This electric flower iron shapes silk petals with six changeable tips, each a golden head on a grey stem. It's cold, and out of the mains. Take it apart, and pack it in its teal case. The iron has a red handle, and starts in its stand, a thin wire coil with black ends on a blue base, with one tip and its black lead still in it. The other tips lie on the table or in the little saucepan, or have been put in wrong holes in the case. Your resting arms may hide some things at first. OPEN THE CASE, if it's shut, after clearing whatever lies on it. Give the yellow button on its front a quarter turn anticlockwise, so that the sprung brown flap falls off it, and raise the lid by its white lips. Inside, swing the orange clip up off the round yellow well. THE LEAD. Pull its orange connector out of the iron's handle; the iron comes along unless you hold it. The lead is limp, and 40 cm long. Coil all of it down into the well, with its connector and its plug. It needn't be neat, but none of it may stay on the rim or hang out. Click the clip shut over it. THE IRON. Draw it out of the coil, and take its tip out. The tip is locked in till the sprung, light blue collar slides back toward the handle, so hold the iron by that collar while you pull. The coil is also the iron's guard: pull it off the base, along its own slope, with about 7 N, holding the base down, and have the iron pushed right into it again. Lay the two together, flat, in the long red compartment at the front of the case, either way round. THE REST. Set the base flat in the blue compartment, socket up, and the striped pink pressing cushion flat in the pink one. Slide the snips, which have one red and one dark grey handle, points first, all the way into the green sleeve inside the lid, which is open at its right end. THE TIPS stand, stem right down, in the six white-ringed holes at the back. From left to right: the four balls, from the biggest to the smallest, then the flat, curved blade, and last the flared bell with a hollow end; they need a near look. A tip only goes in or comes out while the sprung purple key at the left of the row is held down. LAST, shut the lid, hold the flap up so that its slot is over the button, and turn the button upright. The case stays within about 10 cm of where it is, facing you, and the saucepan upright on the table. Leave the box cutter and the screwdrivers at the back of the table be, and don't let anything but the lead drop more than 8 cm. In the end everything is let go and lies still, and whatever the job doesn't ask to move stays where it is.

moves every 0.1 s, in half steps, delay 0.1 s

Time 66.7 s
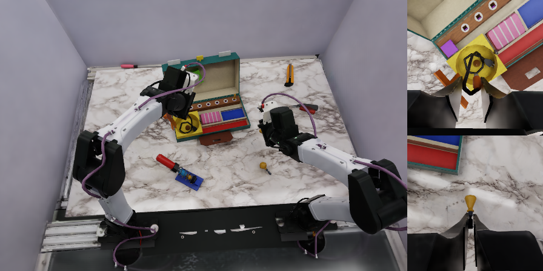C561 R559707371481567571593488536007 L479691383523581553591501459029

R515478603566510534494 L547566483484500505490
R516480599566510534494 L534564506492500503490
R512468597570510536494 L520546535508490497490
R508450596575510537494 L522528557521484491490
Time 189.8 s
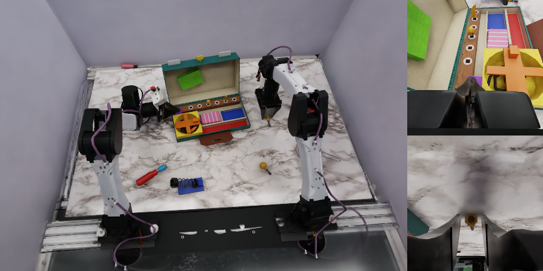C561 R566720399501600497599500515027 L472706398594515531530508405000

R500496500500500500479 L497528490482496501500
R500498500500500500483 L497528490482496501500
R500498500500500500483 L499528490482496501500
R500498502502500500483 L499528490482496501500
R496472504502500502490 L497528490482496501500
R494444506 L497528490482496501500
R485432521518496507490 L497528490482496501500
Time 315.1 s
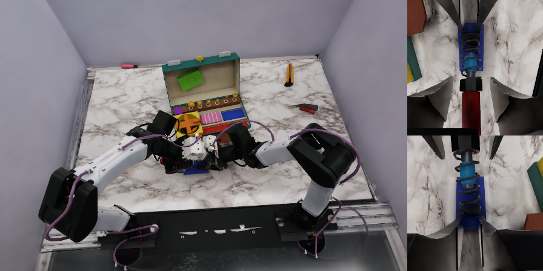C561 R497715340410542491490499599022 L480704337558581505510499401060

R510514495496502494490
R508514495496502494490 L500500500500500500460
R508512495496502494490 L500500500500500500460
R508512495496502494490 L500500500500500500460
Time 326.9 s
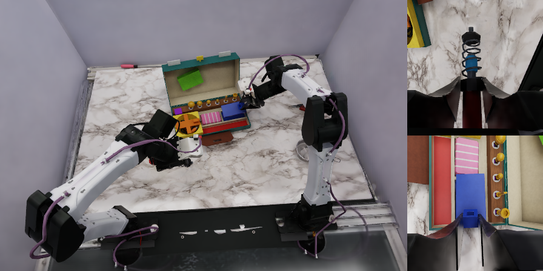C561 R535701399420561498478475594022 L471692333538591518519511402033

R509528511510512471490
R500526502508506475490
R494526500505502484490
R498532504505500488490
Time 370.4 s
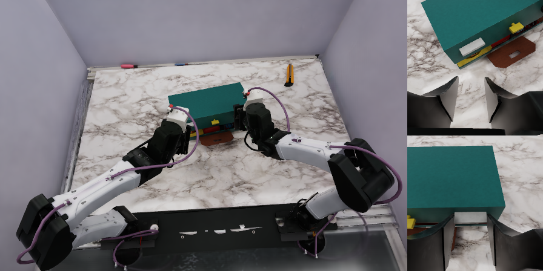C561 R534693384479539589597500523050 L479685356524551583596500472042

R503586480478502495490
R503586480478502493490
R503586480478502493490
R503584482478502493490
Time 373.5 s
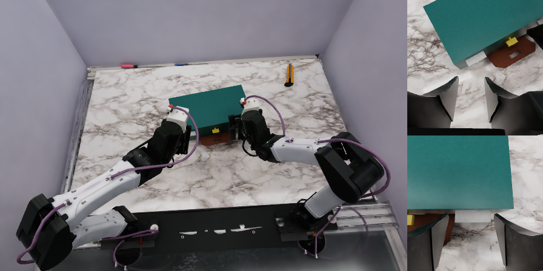C561 R534706380479550584597501524075 L479685356524551583596500472042

R506494476498496494500
R508488445491488491500
R508488445493488490500
R507470447500476496500
R503464460504464500500
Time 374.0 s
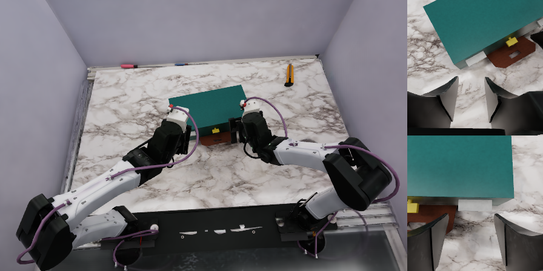C561 R534704375477552582596500527075 L479685356524551583596500472042

R499460460502452500500
R494450464504446502500
R477454461506440502460
R463468450508436501460
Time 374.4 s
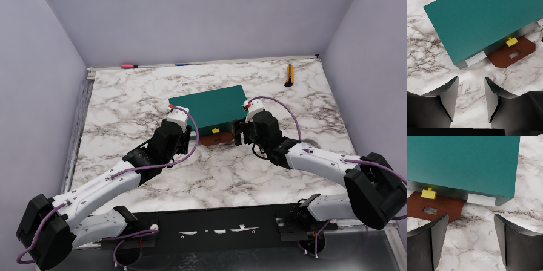C561 R534696371461549578590502544069 L479685356524551583596500472042

R452484441508434501460
R452492437510434501464
R454502437510436501468
R454504441512438503486
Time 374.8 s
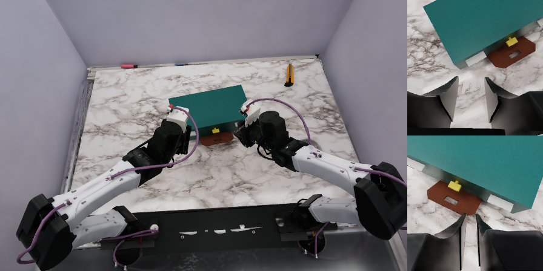C561 R528694364440547565574502567007 L479685356524551583596500472042

R463516454516436505500
R470526464518436507500
R478540477518434507500 L523508509507490491486
R485546487518434507500 L545514515513482481486
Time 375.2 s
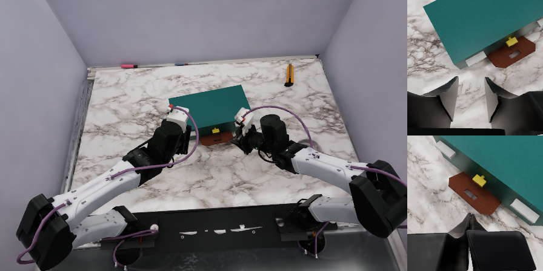C561 R523698358424545548554501584000 L479685356524551583596500472040

R488530497521446509500 L567528520516474473490
R488516503521458511500 L570540522518468469500
R488500505521470511500 L551532521516466473500
R493512509512482507500 L552522525522462467500
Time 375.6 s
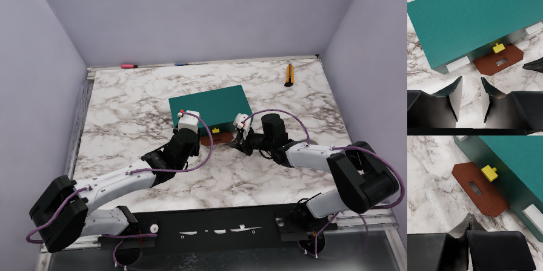C561 R523707358416543532536500593000 L490691357523546586597494477028

R499528510506492504500 L556514528524460462500
R501528508 L546510525522464467500
R503518514500496500500 L544506525522462465500
R503506518498496498500 L546490531527460458500
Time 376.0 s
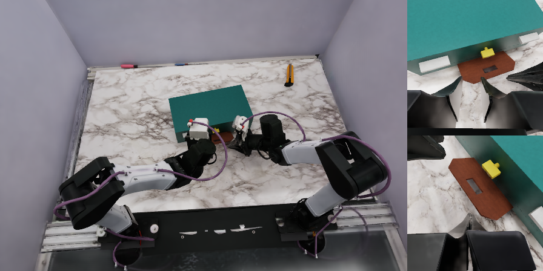C561 R522712359415543530533501594000 L499699359516538591598485489028

R502488524 L552498525522470469500
R498472528 L551516513513482483500
R496464528 L528508506503478456500
R494462528500494502500 L512494505499470422500
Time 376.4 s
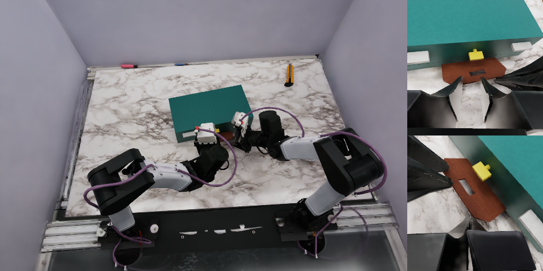C561 R522711363416545530534502594000 L507703361510530595597475498028

R490452539504494504500 L500494502493464394500
R489448547508494505500 L494502500490464384500
R492464533506494504500 L488508499490472412500
R495482520502494502500 L490504499493474418500
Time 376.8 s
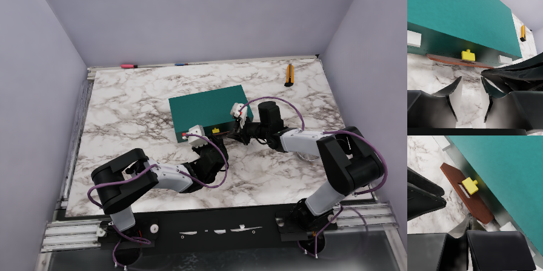C561 R521705369415544530534501594000 L510702361509528596576436511028

R497492514500494500500 L490502503493476424500
R495488520502494502500 L488508501491478428500
R497484520504494502500 L484514501492480442500
R497484520504494504500 L486516501493482446500
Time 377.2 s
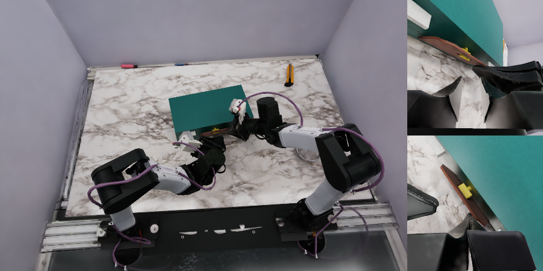C561 R520704372416545530534502594000 L510700361509527596546414520028

R497486518504494504500 L486518499493484448500
R497488520504494504500 L484516499493482446500
R497488520504494504500 L484516499493482446500
R497488518504494502500 L486514499493484454500
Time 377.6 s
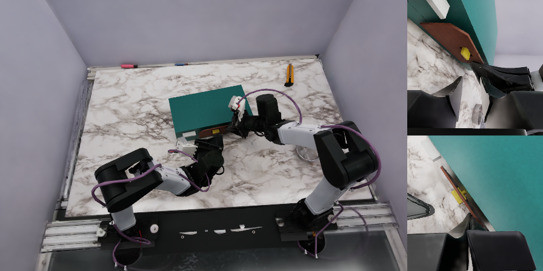C561 R519704374415544530534502594000 L510700361509526596520405524028

R499488512504494502500 L484516499494488470500
R501488508504494502500 L484516499495492484500
R502488504504496502500 L482518499496494494500
R502490504504496502500 L484520497
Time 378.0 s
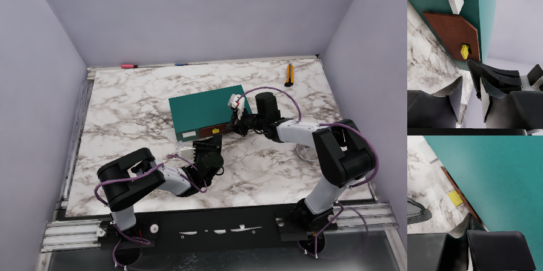C561 R519704376415544530534502594000 L511699361509526596503403526028

R502490504504496504500 L484522495
R502488504506496504500 L484522495496498504500
R500490504504496502500 L484520497496498506500
R500490504504496502500 L490514499
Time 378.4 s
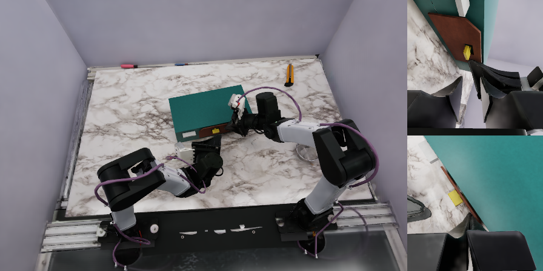C561 R519703376415544530534502594000 L509701361509527596502404527028

R498490502 L494504502
R498494502 L496502502
R500496502 L496502502
hold
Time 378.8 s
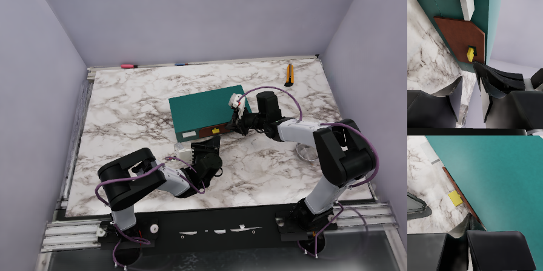C561 R519703376414543529532501595000 L509702361508528596502404528028

hold
hold
L505506514
L512510529502502500500
L515514543
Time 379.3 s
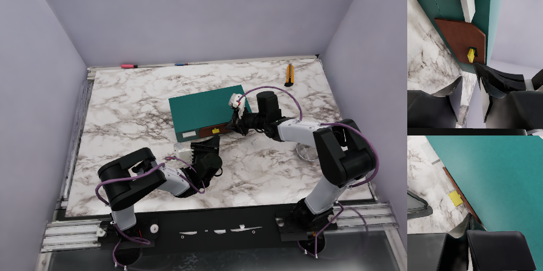C561 R519703376414543529532501595000 L508703361507528596503404528028

L523504551504502496500
L533484538505504492500
L534474534507506490500
L530476530505506492500
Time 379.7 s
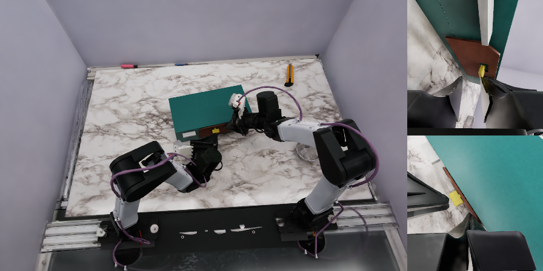C561 R519703376414543529532501595000 L507708367504530595505405530028

L524484533506506494500
L522484531506504494500
L522482525506504494500
L520482523504504494500
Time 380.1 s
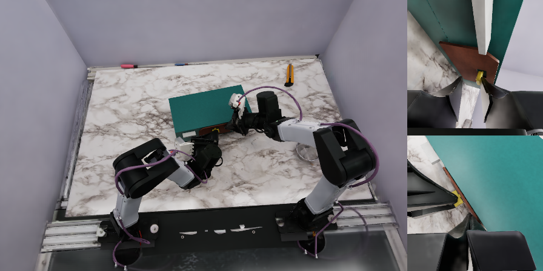C561 R519703376414543529532501595000 L507709371503530595504404529028

L516484523504504496500
L514484523504502496500
L514486523
L513486521
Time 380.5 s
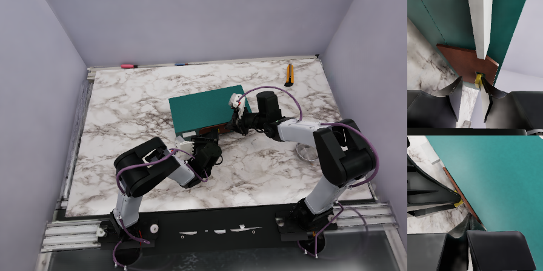C561 R519703376414543529532501595000 L507708372503529596503404529028

L513486519
L515486513
L515486513
L515486513
L515486513
L515486513
L515486513
L515486513
L515486513
L515486513
L515486511
L513486511
L515486511502504496472
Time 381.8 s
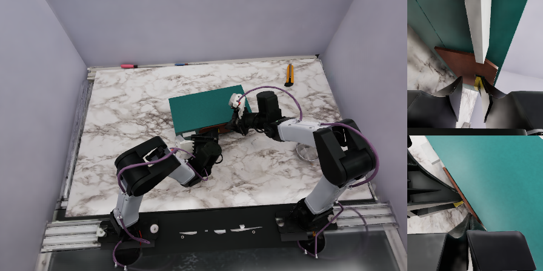C561 R519703376414543529532501595000 L507708373503529596503404529028

L513486511502504496472
L511494509500504500483
L510502505496506500490
L510502503496506500490
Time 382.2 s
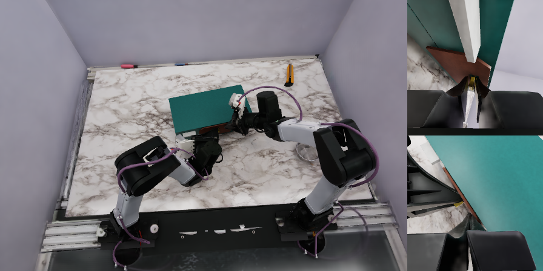C561 R519702376414543529532500595000 L507706374502526596501404526011

L508502505498504500490
L508508503495508516490
L506514502492512531490
L506514502489516545490
L506516500486520555490
L504518500484522563491
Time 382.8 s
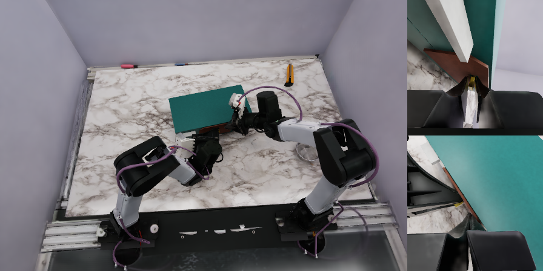C561 R519702376414543529532500595000 L508706374501527596510404527010

L502520500482524567491
L500520498480524569491
L500522498481524571491
L496524496479524572491
